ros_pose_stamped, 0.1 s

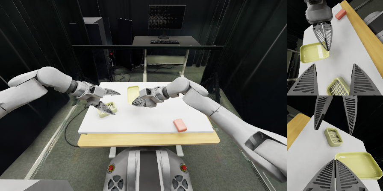R 400 84 86, 32 70 -64, 87 6 50, 0. L 365 186 120, 32 -58 -75, -84 19 -51, 112. Base. Camera -112 26 604, 75 0 -66, 0 -100 0
right_pose: {position: {x: 0.3999, y: 0.0839, z: 0.0858}, orientation: {x: -0.547, y: -0.722, z: -0.414, w: 0.093}}
right_gripper: {position: 0.0005}
left_pose: {position: {x: 0.3647, y: 0.1861, z: 0.1197}, orientation: {x: 0.528, y: -0.772, z: 0.353, w: 0.036}}
left_gripper: {position: 0.1119}
base: {forward: 0.0000, left: 0.0000, turn_left: 0.000}

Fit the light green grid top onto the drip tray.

right_pose: {position: {x: 0.4083, y: 0.1014, z: 0.0822}, orientation: {x: -0.594, y: -0.676, z: -0.419, w: 0.122}}
right_gripper: {position: 0.0000}
left_pose: {position: {x: 0.3750, y: 0.2065, z: 0.1090}, orientation: {x: 0.579, y: -0.733, z: 0.352, w: 0.061}}
left_gripper: {position: 0.1128}
base: {forward: -0.0001, left: -0.0001, turn_left: 0.000}
